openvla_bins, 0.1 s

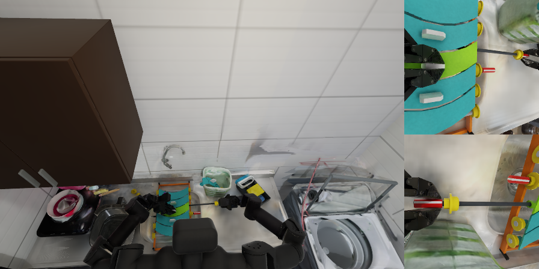R 140 504 1340, -44 36 82, -7 -93 37, 17. L -196 527 1250, 57 54 62, 8 71 -70, 8. Camera 1352, 3 -70 -72

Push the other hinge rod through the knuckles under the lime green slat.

123 129 128 128 128 128 0 128 128 128 128 128 128 0
